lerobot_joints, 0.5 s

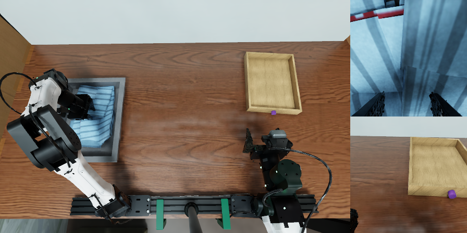R joints 4 10 1 -5 5 -4, 246 -250 149, 97 -5 -25, -3 -100 8, 89. L joints 28 126 96 -67 9 -56, 355 412 47, -2 -19 -98, 100 -8 -1, 37. Camera 64 35 799, 35 3 -94, 1 -100 -3
{"right_j1.pos": 4.2, "right_j2.pos": 10.2, "right_j3.pos": 0.9, "right_j4.pos": -4.9, "right_j5.pos": 5.1, "right_j6.pos": -3.8, "right_grip.pos": 100, "left_j1.pos": 27.9, "left_j2.pos": 125.8, "left_j3.pos": 96.3, "left_j4.pos": -67.1, "left_j5.pos": 8.9, "left_j6.pos": -56.0, "left_grip.pos": 41}

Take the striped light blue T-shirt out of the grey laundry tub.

{"right_j1.pos": 4.2, "right_j2.pos": 10.2, "right_j3.pos": 0.9, "right_j4.pos": -4.9, "right_j5.pos": 5.1, "right_j6.pos": -3.8, "right_grip.pos": 100, "left_j1.pos": 27.1, "left_j2.pos": 126.0, "left_j3.pos": 94.8, "left_j4.pos": -66.6, "left_j5.pos": 9.5, "left_j6.pos": -55.0, "left_grip.pos": 40}
